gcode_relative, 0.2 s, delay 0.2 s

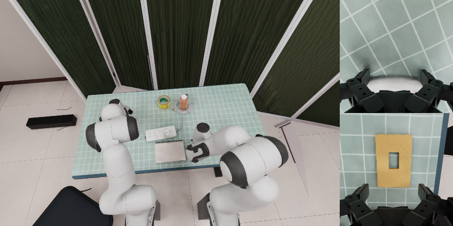R 337 -124 59, 0 -1 -100, -100 -7 0, 85. L 549 402 11, -1 0 -100, -42 -91 0, 85. Camera -98 39 1238, 53 2 -85, -1 -100 -3

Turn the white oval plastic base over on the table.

T2 G91 G1 X-26.1 Y12.2 Z0.5 A-0.2 B0.0 C1.9 S85.0
